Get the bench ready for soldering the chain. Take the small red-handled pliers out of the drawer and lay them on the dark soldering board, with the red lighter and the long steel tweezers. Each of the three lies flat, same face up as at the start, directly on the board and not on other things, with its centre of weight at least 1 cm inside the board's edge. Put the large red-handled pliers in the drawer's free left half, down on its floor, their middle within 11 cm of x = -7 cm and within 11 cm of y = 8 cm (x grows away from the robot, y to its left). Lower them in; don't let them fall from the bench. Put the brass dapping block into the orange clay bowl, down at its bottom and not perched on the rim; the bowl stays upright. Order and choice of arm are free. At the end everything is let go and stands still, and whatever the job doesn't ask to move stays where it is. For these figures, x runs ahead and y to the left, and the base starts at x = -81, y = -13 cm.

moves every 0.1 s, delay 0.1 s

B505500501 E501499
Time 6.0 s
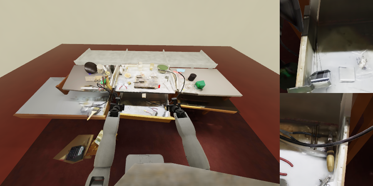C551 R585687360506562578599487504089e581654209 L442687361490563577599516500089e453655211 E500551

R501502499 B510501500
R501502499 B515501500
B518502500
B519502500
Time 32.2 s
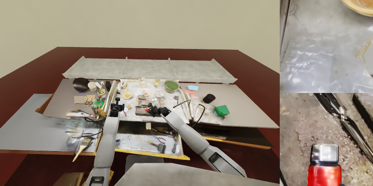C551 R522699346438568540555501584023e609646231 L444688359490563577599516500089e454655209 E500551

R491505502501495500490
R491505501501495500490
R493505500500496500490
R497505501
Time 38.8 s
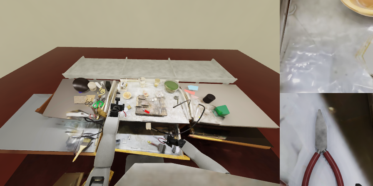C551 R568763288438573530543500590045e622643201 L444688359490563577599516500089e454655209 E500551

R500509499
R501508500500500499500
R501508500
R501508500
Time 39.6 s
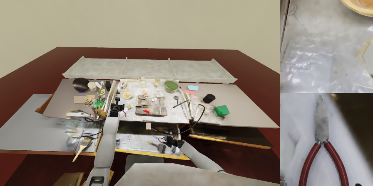C551 R568769287439573529543500590045e618645204 L444688359490563577599516500089e454655209 E500551

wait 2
R498502501
R495503502
R494503502
R493502503
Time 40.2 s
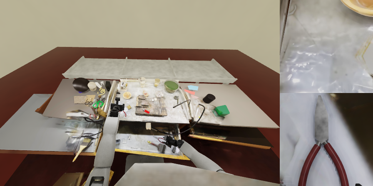C551 R568770287439574529543500590045e617645204 L444688359490563577599516500089e454655209 E500551

R494503503
R495503503
R494502503
R493502503
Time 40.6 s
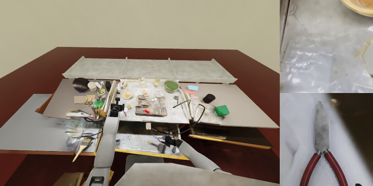C551 R565771288439573529543500590045e615646206 L444688359490563577599516500089e454655209 E500551

R495502502
R494503503
R494503503
R494503503
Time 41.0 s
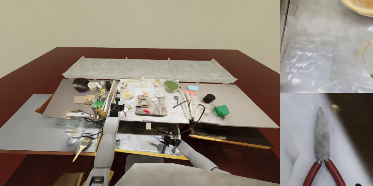C551 R563772289439573529543500590045e613647207 L444688359490563577599516500089e454655209 E500551

R494502503
R494503503499500499500
R495502502
R494502503
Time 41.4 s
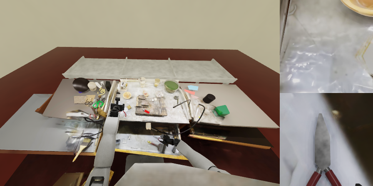C551 R561772290439574529543500590045e611648208 L444688359490563577599516500089e454655209 E500551

R494503503
R495504502
R495504502
R495504502
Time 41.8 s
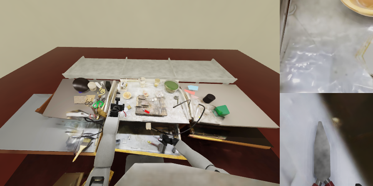C551 R559773292439574529543500590045e609649209 L444688359490563577599516500089e454655209 E500551

R495503503
R494502503
R494503503
R495503502
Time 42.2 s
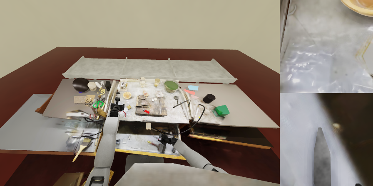C551 R557774293439574529543500590045e607649211 L444688359490563577599516500089e454655209 E500551

R495504502
R495505502
R495505502
R495505502
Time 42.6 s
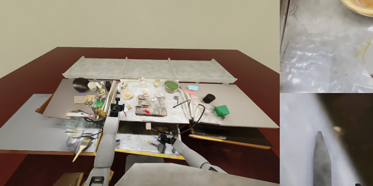C551 R555776293439574529543500590045e605650212 L444688359490563577599516500089e454655209 E500551

R496505502
R498505502
R498504501
R499503500
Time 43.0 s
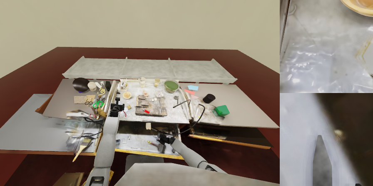C551 R554778294439574529543500590045e603651214 L444688359490563577599516500089e454655209 E500551

R500503500
R500503500
R500503500
R499503500
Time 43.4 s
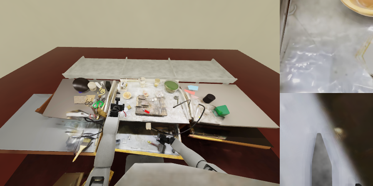C551 R554779294439574529543500590045e601651215 L444688359490563577599516500089e454655209 E500551

R499504500
R500500500
hold
R501500499
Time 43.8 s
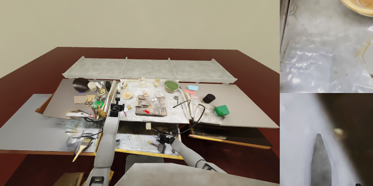C551 R554780294438574528542500591045e601651216 L444688359490563577599516500089e454655209 E500551

R502501499
R502501499500500500460
R502501499500500500460
R502500500500500500469
